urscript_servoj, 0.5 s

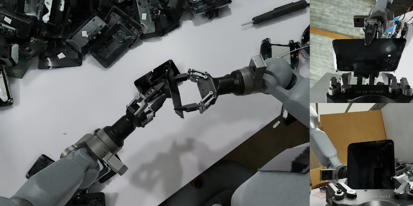R joints -83 70 20 111 23 -9 -52, 364 26 202, 39 92 4, 90 -38 -20, 87. L joints 157 42 -55 -96 26 -23 -66, 387 37 196, 15 -99 5, -22 -9 -97, 63. Camera 162 222 947, 27 -18 -95, -57 -82 0
servoj([-1.4407, 1.2285, 0.3490, 1.9415, 0.4019, -0.1567, -0.9110]) # right
rq_move(37) # right
servoj([2.7352, 0.7312, -0.9655, -1.6718, 0.4622, -0.4064, -1.1494]) # left
rq_move(97) # left

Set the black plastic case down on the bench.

servoj([-1.4414, 1.2288, 0.3487, 1.9427, 0.4014, -0.1562, -0.9034]) # right
rq_move(87) # right
rq_move(72) # left
